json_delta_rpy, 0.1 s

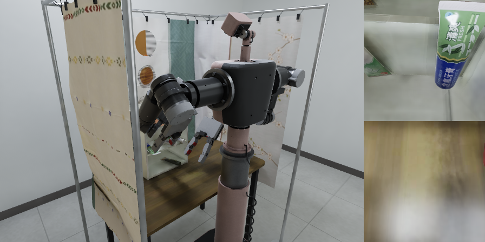R 298 9 124, 0 66 -75, 100 1 1, 106. L 384 169 216, 59 3 -81, -4 100 1, 106. Camera -596 848 805, 72 -60 -34, -64 -77 0

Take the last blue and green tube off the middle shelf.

{"left": {"position": {"x": 2.8, "y": -0.7, "z": 0.0}, "rotation": {"roll": 0.0, "pitch": -0.4, "yaw": 0.4}}}
